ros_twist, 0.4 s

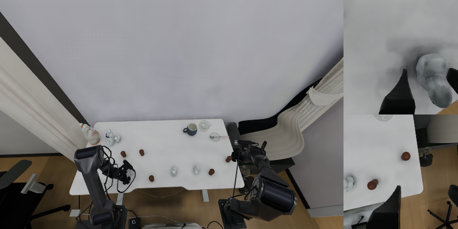R 250 -430 232, 24 -14 -96, -17 -98 10, 80. L 234 315 23, 13 -13 -98, -67 -74 1, 66. Camera -54 11 1057, 63 -3 -78, -5 -100 1

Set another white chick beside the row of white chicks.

right_twist: {linear: {x: 0.000, y: 0.000, z: 0.000}, angular: {x: 0.00, y: 0.00, z: 0.00}}
right_gripper: {position: 0.080}
left_twist: {linear: {x: -0.001, y: 0.000, z: -0.006}, angular: {x: 0.00, y: 0.01, z: 0.00}}
left_gripper: {position: 0.009}
